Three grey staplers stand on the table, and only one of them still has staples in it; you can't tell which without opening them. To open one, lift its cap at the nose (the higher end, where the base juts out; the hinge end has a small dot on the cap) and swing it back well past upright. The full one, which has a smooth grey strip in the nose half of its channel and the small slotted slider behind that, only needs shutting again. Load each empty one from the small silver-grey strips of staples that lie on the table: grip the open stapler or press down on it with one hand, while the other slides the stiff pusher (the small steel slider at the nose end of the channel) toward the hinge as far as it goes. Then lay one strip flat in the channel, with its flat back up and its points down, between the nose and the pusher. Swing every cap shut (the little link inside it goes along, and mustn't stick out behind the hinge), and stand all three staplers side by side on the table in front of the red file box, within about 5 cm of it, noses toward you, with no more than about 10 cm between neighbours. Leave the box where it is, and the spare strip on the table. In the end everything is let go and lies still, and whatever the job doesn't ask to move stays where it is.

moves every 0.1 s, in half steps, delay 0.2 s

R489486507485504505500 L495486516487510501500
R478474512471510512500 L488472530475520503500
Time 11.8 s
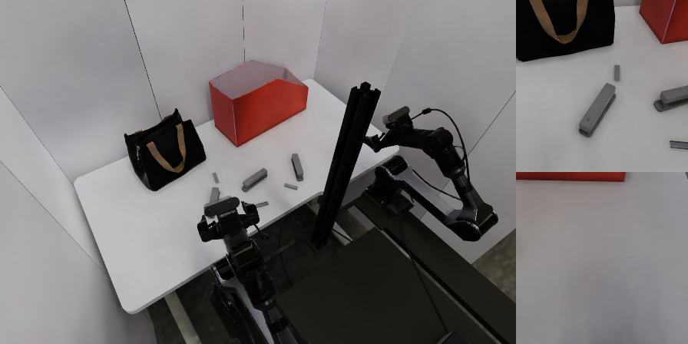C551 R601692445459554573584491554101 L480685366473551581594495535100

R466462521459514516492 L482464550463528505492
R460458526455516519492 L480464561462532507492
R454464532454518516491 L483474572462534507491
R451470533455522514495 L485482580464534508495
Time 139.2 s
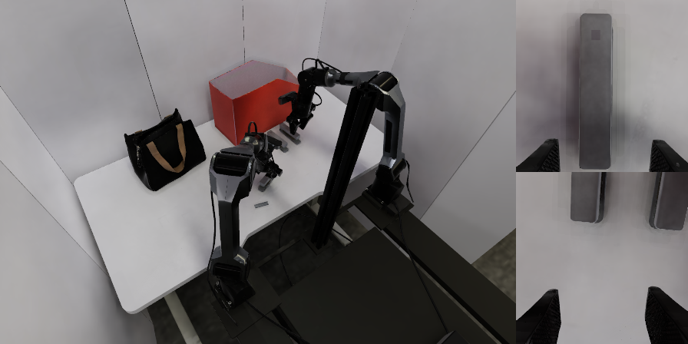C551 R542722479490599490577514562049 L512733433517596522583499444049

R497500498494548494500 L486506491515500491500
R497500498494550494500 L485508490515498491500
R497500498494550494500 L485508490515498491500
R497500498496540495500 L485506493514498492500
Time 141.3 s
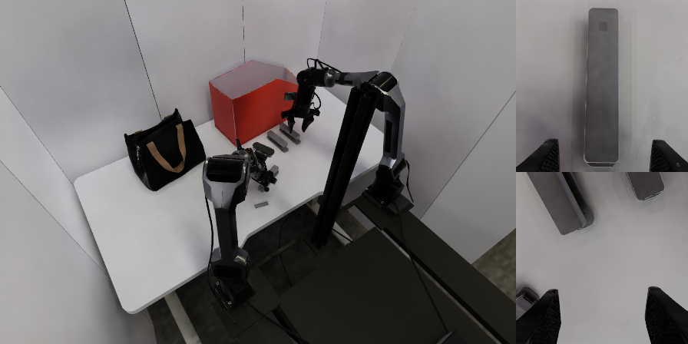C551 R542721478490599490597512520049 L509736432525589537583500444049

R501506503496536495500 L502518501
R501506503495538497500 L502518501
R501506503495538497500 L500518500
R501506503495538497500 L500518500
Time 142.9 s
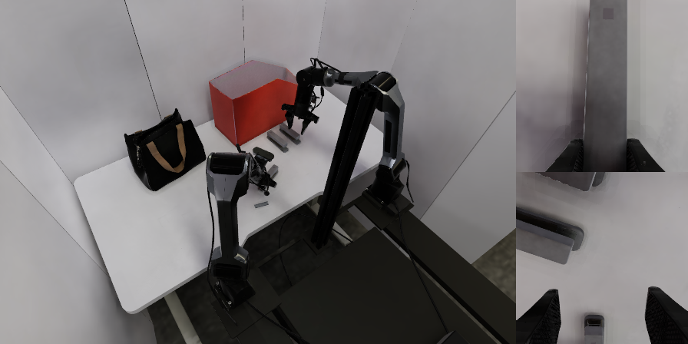C551 R542721478491599490584502446049 L509743433525590537584499446022

L502474497465500525500
L502480494470500521500
L500488493480500513500
L500490493481500512500
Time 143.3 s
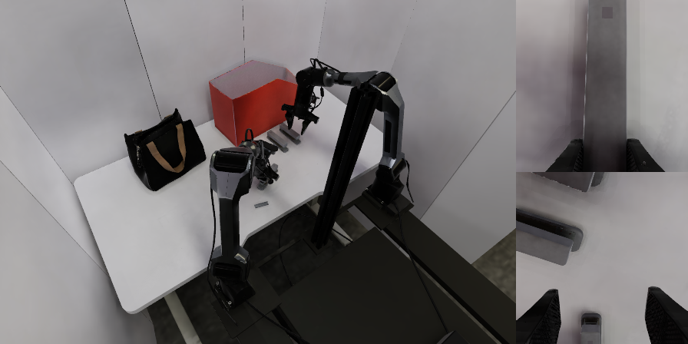C551 R542721478491599490584502445049 L509740435516596525583500445022

L502490494481500512500
L503486495477500514500
L503486495476500516500
L502490494483500513500
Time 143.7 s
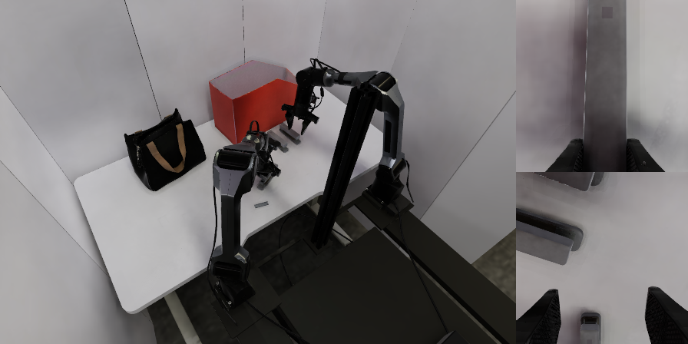C551 R542721478491599490584502445049 L510737436509599514584500445022

L501496491487500509500
L499500490492500505500
L500500493495500504500
L501502491
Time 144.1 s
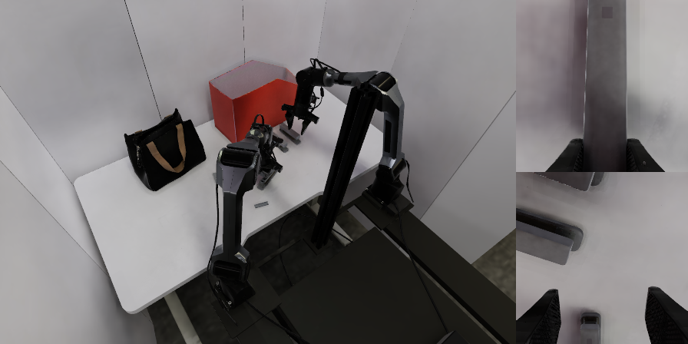C551 R542721478491599490584502445049 L510736437505600507584500445022

L501502491
L498502492
L498502492
L500502493
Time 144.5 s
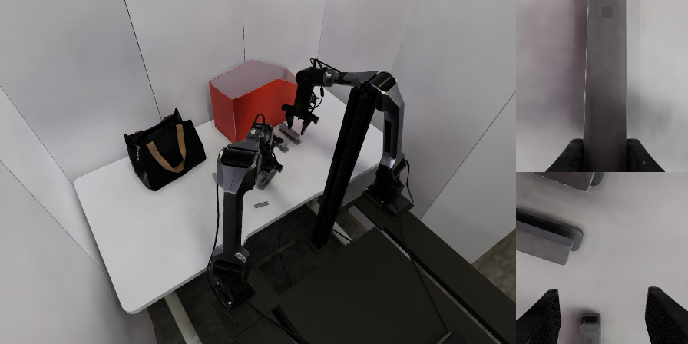C551 R542721478491599490584502445049 L510735436504600507584501445022

L499502494
L499502494
L500502496
L499502497
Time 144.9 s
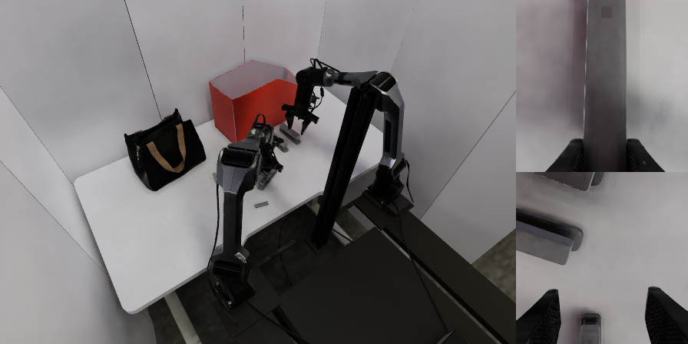C551 R542721478491599490584502445049 L510735436503600506584501446022

L499502497
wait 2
L499502497498500499514
L499502497498500499510
L502500501501500498505
L502492511506500499500
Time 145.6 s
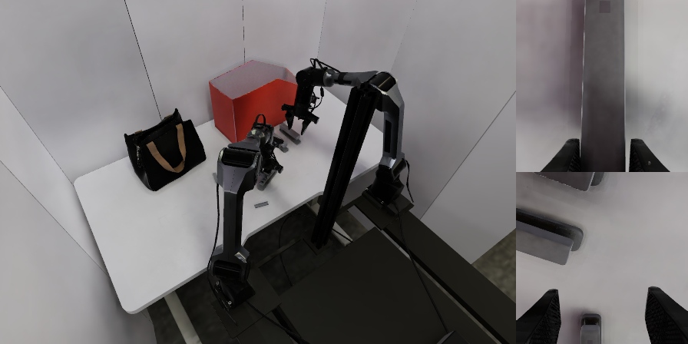C551 R542721478491599490584502445049 L510736435502600504584500445029

L501492513507500497500
L502492511506500499500
L488480490518500490500
L474470469531500482500
L474500467539500475500
L480534480542498472500
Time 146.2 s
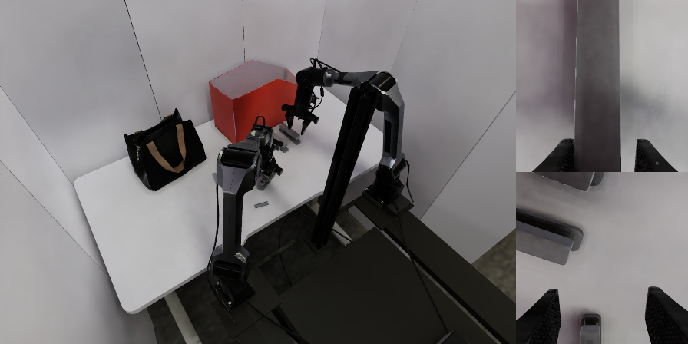C551 R542721478491599490584502445049 L509736432504600506583500444032

L497544505544498471500
L508532524544496471500
L510502530533496481477
L503480528521494490477
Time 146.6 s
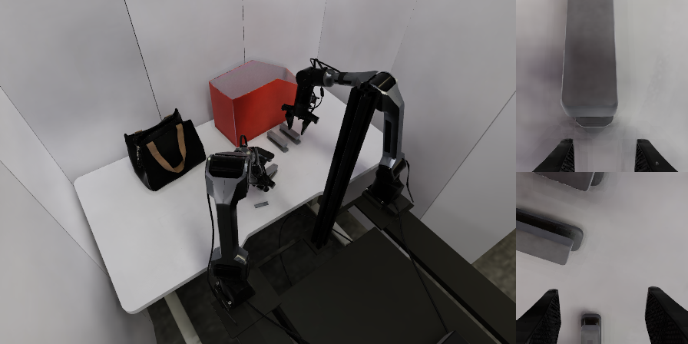C551 R542721478491599490584502445049 L506741427519595525582498443032

L504460524509494496488
L507444526
L519432538
L529426544
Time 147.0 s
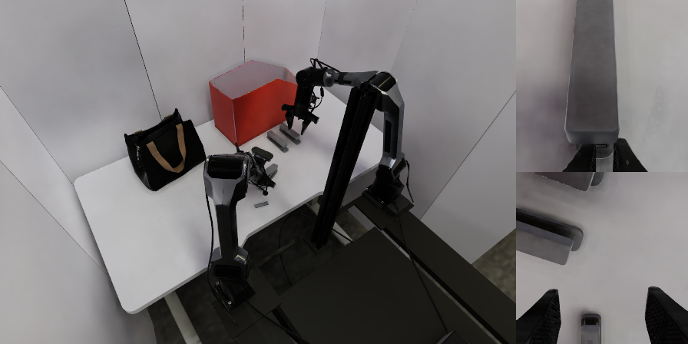C551 R542721478491599490584502445049 L508739431525590536583499445009

L528436542
L535446549
L540456556
L543464558
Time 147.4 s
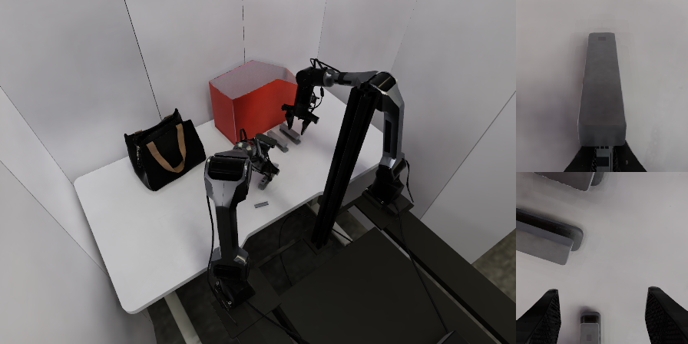C551 R542721478491599490584502445049 L511729438524590537583500444008

L546480562
L548494566
L544502561
L543512558
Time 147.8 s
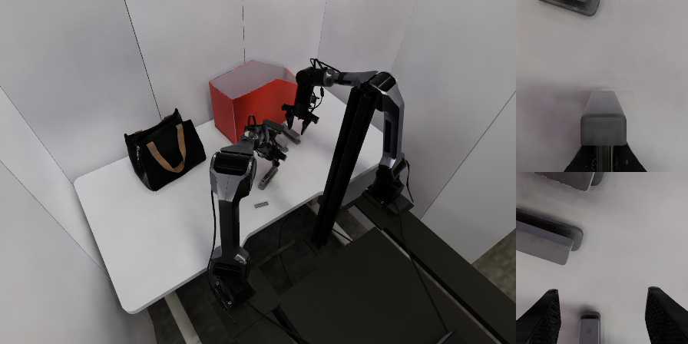C551 R542721478491599490584502445049 L518723448524589538583501445008

L543520556
L537526547
L530526535
R480500480493500507500 L505526496
